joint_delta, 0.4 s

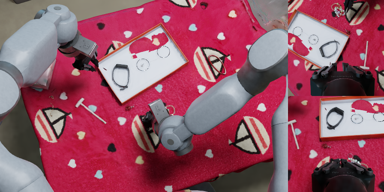R joints -159 -78 71 112 135 19 50, 372 -5 58, 42 15 -89, 30 -96 -2, 6. L joints 141 69 -61 -70 -43 -17 50, 535 143 159, -10 -21 -97, -76 64 -6, 16. Camera 132 61 1302, 24 -5 -97, -20 -98 0

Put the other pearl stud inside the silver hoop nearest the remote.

R556544453441447373361494 L500500500500500500500501
